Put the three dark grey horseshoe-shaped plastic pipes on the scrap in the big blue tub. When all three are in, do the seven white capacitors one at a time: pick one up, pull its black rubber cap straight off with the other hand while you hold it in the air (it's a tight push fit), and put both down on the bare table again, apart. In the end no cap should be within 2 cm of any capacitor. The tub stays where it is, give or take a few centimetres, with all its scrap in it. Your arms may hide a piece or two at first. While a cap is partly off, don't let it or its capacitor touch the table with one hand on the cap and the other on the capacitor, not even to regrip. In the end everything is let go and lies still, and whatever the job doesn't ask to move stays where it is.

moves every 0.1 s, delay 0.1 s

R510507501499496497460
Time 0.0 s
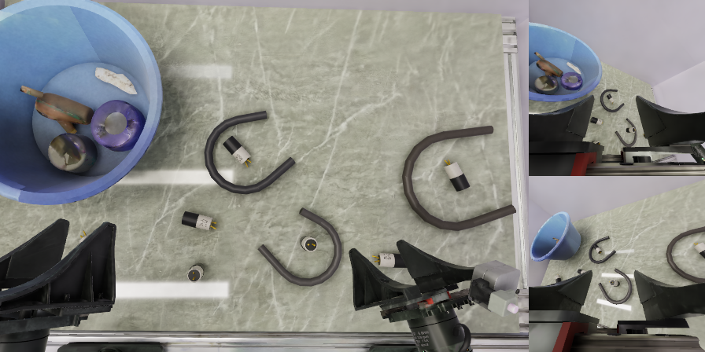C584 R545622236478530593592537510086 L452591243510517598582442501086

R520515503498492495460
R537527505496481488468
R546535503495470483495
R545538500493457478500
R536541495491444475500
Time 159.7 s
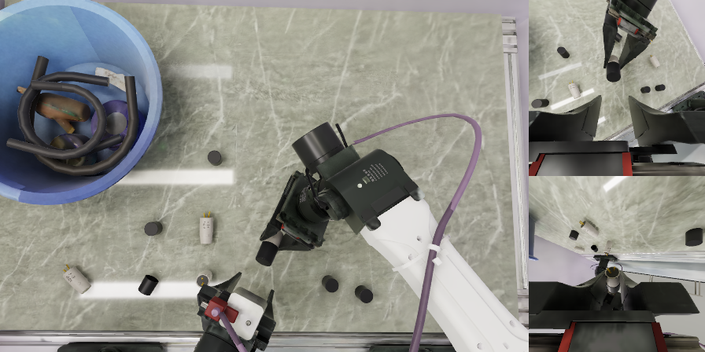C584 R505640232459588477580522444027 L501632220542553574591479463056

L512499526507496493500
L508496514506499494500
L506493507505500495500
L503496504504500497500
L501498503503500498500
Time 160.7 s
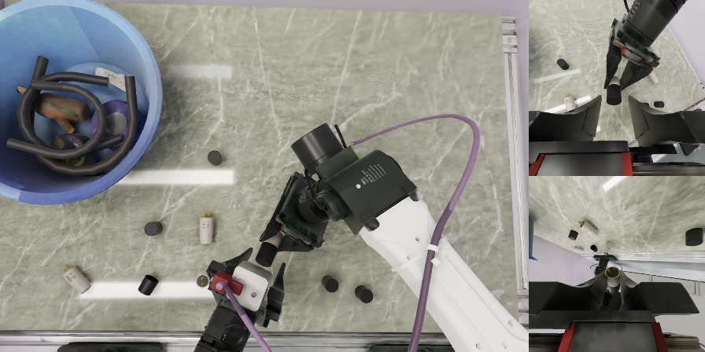C584 R505640232459588477580522444027 L505632228542546579591475466056

hold
hold
L499501503500502499460
L500503505500505498460
L500503504500505498460
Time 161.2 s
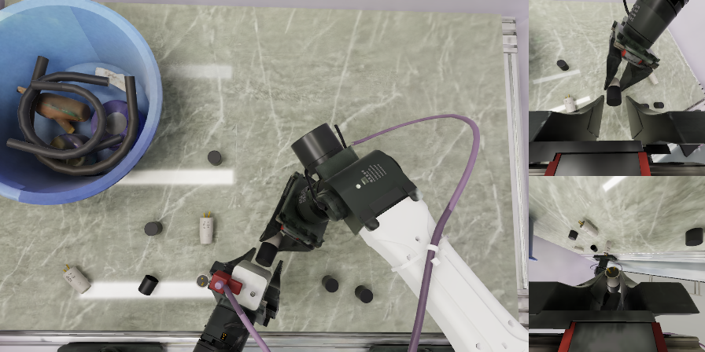C584 R505640232460589477580522444027 L505632228542545579590475466038

L501501502501504498471
R500499498 L501500501501502499471
R500499497 L501500500500502500471
R500499497 L500499499
R500499497 L499499497
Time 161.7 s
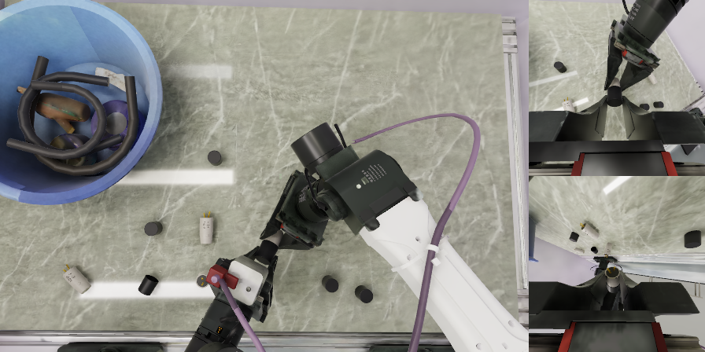C584 R505640233460589479580522444027 L505633229546544577589473463030

R500499497 L498498495
R499499497 L497497493
R499500498 L495497490
L493497488
R501502499 L491497486
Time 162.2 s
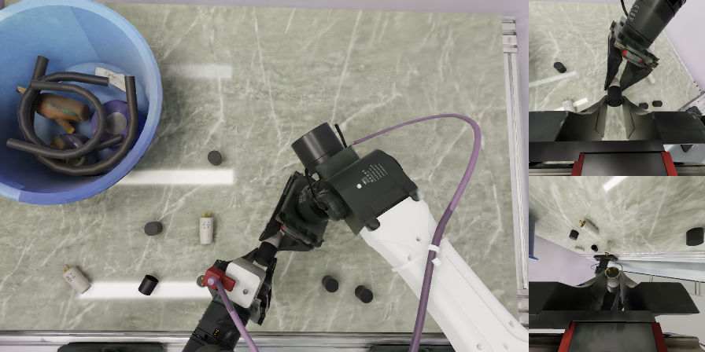C584 R505639232459588477580522444027 L504632228547543577588472462030

R502504501 L490497484
R503506504502500498490 L489497482
R504507508503501497490 L487496481499498502490
R505507510504501497490 L487495479
R506508512505502496490 L486496478499498502490
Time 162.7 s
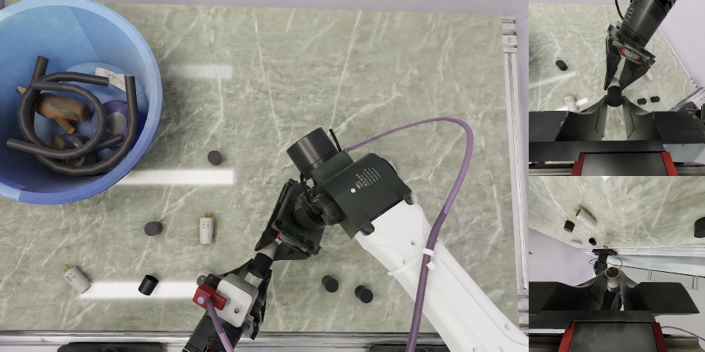C584 R503637228457586471580522445027 L502629224548542577588472460030

R514512521506501495490 L482495474497499504490
R517511523504499497490 L478497472495500507490
R533511521504494495490 L465504472486507519490
R549511516505491493490 L454505473479514528490
R567507503506488490490 L443510480472521535490
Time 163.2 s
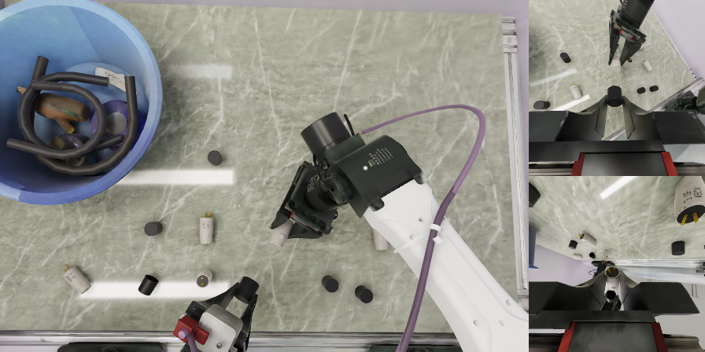C584 R512645238465592480582519446027 L496626216549548573587476458030

R577506492506486489490 L434520483468526541490
R583504478505485488490 L430535482464531545490
R584497472507484489490 L431541479461536545490
R582494470509484490490 L433540481460537542490
R581497471509484491490 L433538484461537538490
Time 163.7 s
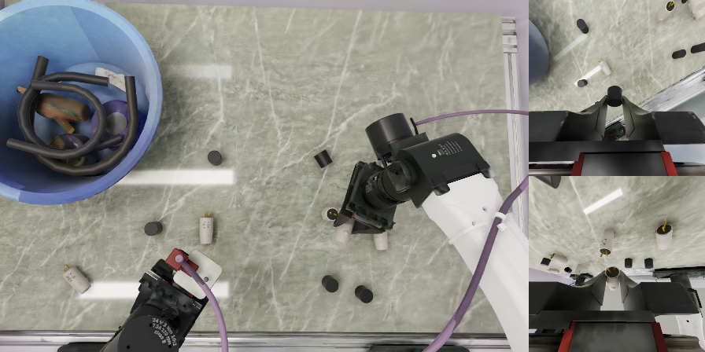C584 R544651236484597483590507457027 L472630221528586543584500446030

R578505472508485491490 L433533488465535533490
R577511474508485492490 L434531494467533530490
R570519475506488495490 L436534498474527523490
R564523478505490497490 L440537503480522517490
R547528485505492500490 L450538503488515511490
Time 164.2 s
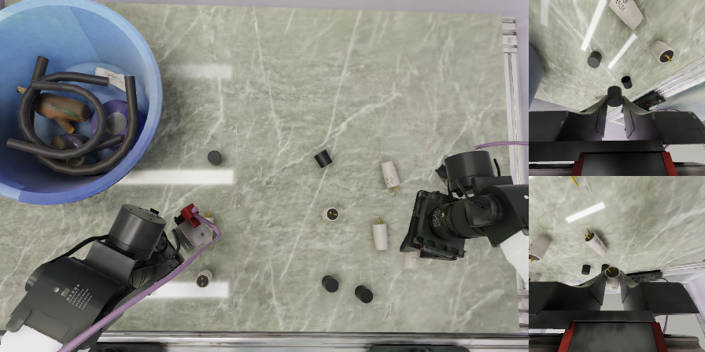C584 R576656225497599487594498467027 L449646225498600503562503422030

R534533489504492501490 L461542501492511507490
R515531495504493502490 L478538500495508504490
R504528500504494503490 L490532501497506502490
R497523502504496503490 L497524500498504501490
R495521501502498503490 L499520498498503501490
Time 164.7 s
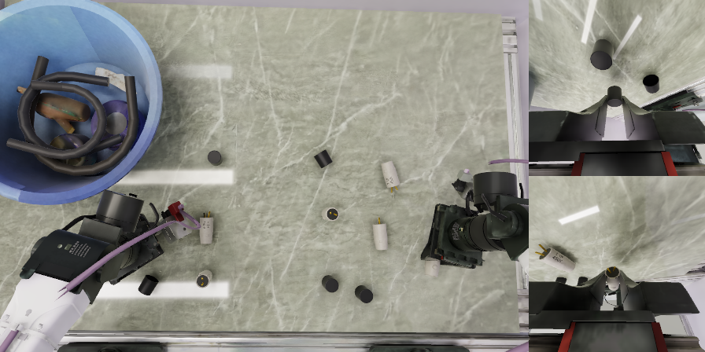C584 R589667221500600490596497472027 L437661227491600497554502416030

R494517498501499503490 L498515495497502501490
R494514498 L498512493496501501490
R493509496500500503490 L498508492495500501490
R493506495499500503490 L498505491494500502490
R493503494498500503490 L498503489494500502490
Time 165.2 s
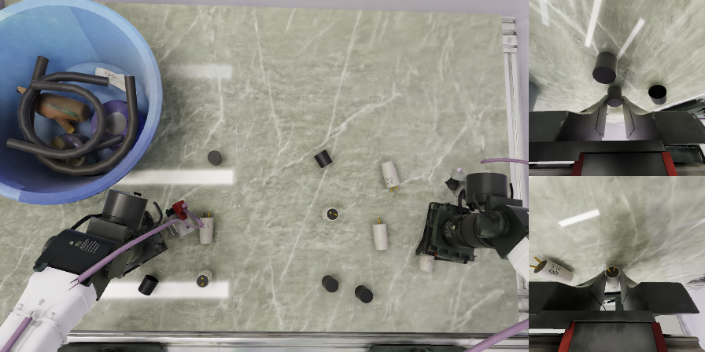C584 R589672222500600493596498474027 L438665229492600500553504415030

R493503493498500503490 L497502488494500502490
R493502492498500503490 L497501488494500502490
R493502493498500503490 L497501487494500502490
R493501493498500503490 L497500487494500502490
R493501495499500503490 L498500488494500502490
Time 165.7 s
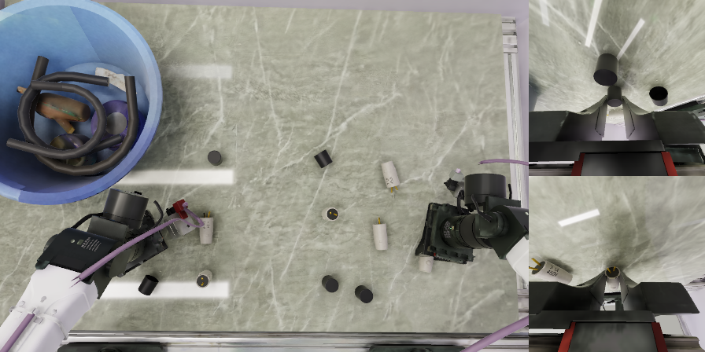C584 R589673222500600493596498474027 L438666229492600500553504415030

R494501495 L498500490495500501490
R495501495 L499500493497500501490
R496501495 L498500494497499501490
R496501497 L499500494497500501490
R497500498 L498500494497499501490
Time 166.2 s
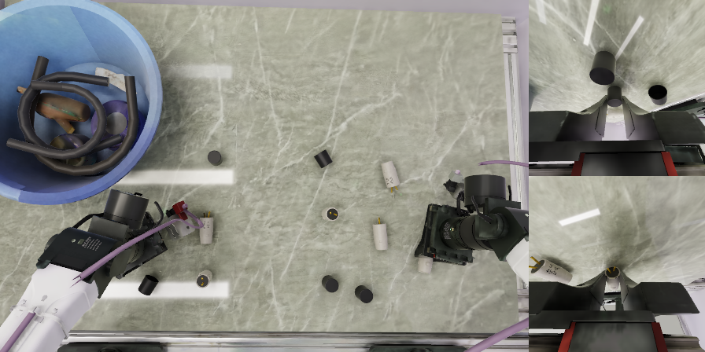C584 R589673221499600492596499474027 L437666228491600498553503415030

R498500498 L499500494497500501490
R498500498 L498500494497500501490
R498500498 L499499494497500501490
R498500498 L498499494497500501490
R498500498 L498500494
R498501498 L500500500
R498500498 L503500508504499498490
R498500498 L505500513507499497490
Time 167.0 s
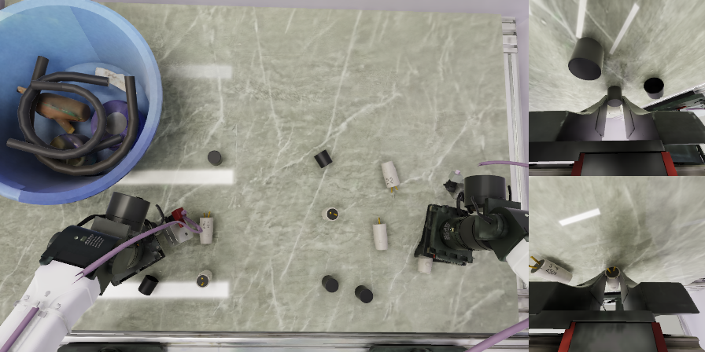C584 R588673221499600492596499474027 L436666224488599490553498415030

R498500498 L505500513507499497490
R498501498 L505500513506500498490
R498501498 L504500511506500498490
R498500498 L504500511506500498490
R498500498499500501531 L504500511505500498527
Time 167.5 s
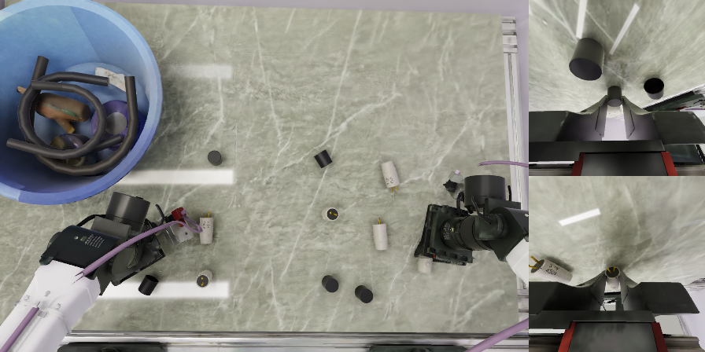C584 R588673221499600492596499474027 L436666224488599491553498415030

R498500498499500501531 L503499510505500498527
R498500499499500501529 L502499505502500499526
R501498503
R502485504 L500489496
R502471505 L500480496
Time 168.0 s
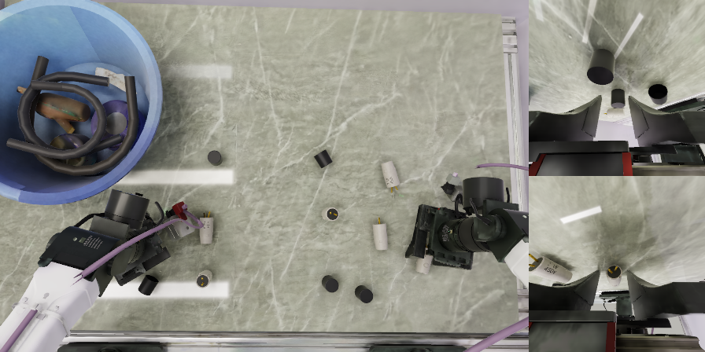C584 R587673220497600491596501473056 L437666228490599497553503415056

R502451506 L500469497
R503434509503500498500 L500462497
R502433507504500498500 L499455493497500500500
R502439501 L498450489495500501500
R501460496 L497452487494500501500
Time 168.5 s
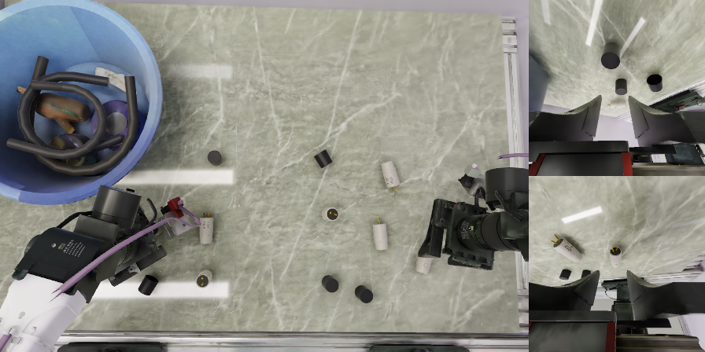C584 R588658222497600492596501473056 L438655230491600501553505415056

R501476495 L497457486493500502500
R501486498 L496474484492500502500
R502489501 L496486484492500502500
R502490505503500499500 L496494486493500502500
R502491506504500499500 L497495489495500501500
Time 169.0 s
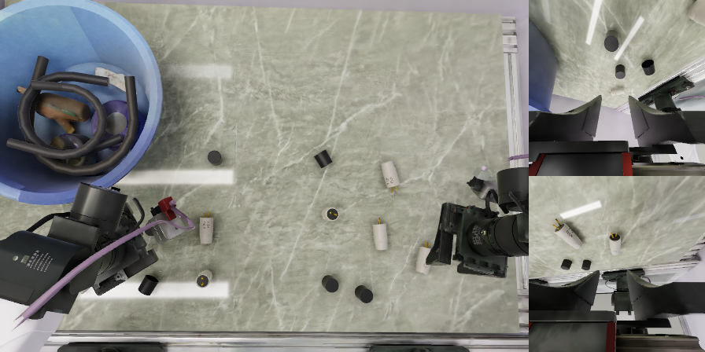C584 R587652220497599488596500473056 L437644229491600499553504415056

R502493506504500499500 L498495492496500501500
R502496503 L498496493496500501500
R501498501 L499496495497500501500
L499497497
L500499499
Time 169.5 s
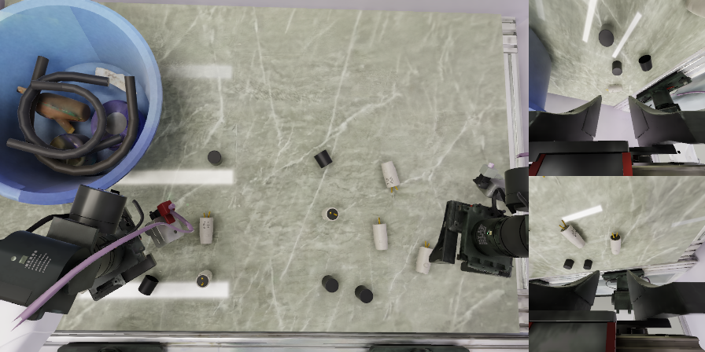C584 R587650221497600492596501473056 L437643227490599496553502415056

hold
hold
hold
hold
hold
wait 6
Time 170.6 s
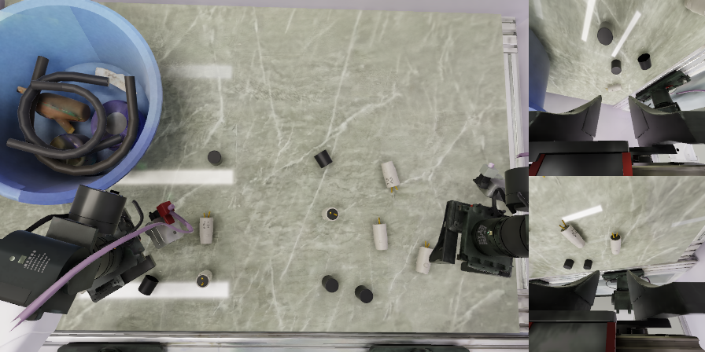C584 R587650221497600492596501473056 L437643227490599495553501415056

hold
hold
hold
hold
hold
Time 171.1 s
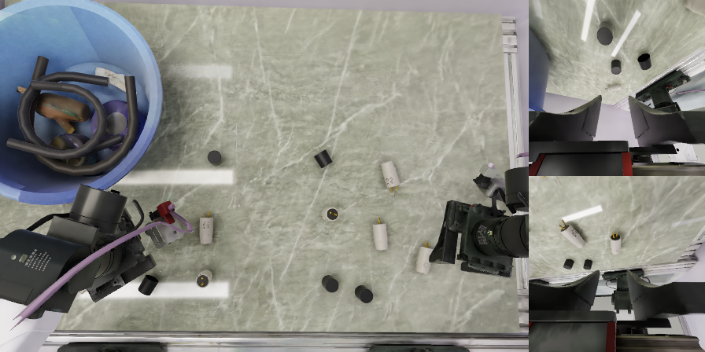C584 R587650221497600492596501473056 L437643227490599495553501415056

done
